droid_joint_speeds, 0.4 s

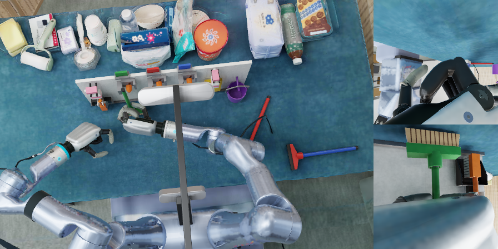R joints 77 -125 -2 -31 -96 64 -70, 426 154 108, 86 29 -43, -31 95 3, 11, tips -7 96 111, -23 114 142, -32 79 99, -43 85 79, -59 88 69. L joints -37 -75 16 -65 109 70 -47, 296 235 71, -41 -76 -50, 88 -47 -1, 29, tips 14 93 120, 34 125 144, 27 81 76, 46 85 70, 60 86 57. Camera -5 -4 1591, 23 -2 -97, -8 -100 0

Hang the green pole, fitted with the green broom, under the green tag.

[0.06, -0.04, 0.03, 0.18, 0.02, -0.04, 0.16, 1.00, 0.000, 0.000, 0.000, 0.000, 0.000, 0.000, 0.000, 0.000, 0.000, 0.000, 0.000, 0.000, 0.000, 0.000, 0.000, 0.00, 0.00, 0.00, 0.00, 0.00, 0.00, 0.00, 0.66, 0.000, 0.000, 0.000, 0.000, 0.000, 0.000, 0.000, 0.000, 0.000, 0.000, 0.000, 0.000, 0.000, 0.000, 0.000]
